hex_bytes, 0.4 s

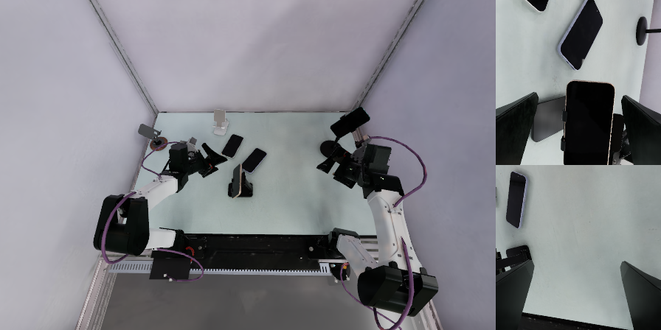R 297 671 369, -22 68 70, 82 51 -24, 86. L -137 736 448, 60 47 65, 58 -82 5, 86. Camera 856, -2 86 51, 100 2 0

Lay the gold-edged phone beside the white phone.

8008008008008008000007CD7F38407EE81A801008
